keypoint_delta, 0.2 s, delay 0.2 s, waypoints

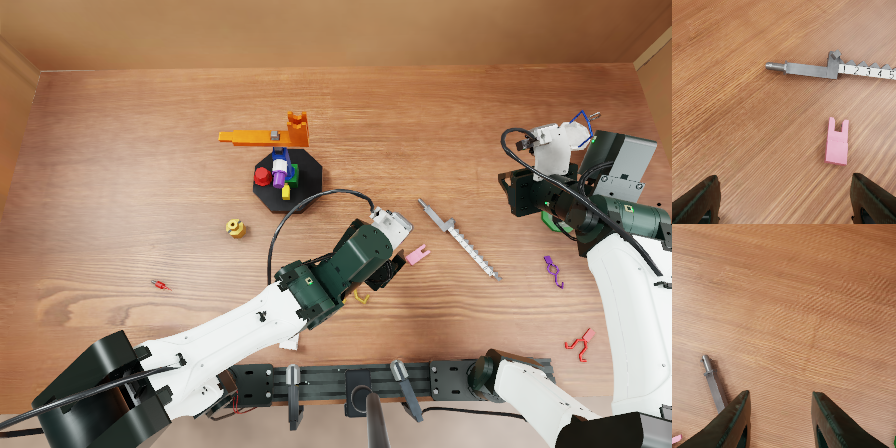R 306 588 286, -17 75 64, 97 1 26, 30. L 87 656 188, 53 66 54, 72 0 -70, 65. Camera 785, -1 95 32, 100 1 0

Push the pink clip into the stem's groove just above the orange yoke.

R501500500493500498502500501 L516545477499514463511513486
